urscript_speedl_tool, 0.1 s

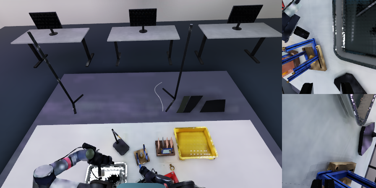R -42 1293 322, -55 64 54, -45 -77 46, 0. L -267 1127 327, 57 82 0, -82 57 1, 29. Camera 1337, -2 73 69, 100 3 0

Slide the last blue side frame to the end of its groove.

speedl(in_tool([-0.008, 0.013, 0.012, 0.00, 0.00, 0.00]), a=5) # right
rq_move(255) # right
speedl(in_tool([0.000, 0.000, 0.000, 0.00, 0.00, 0.00]), a=5) # left
rq_move(89) # left
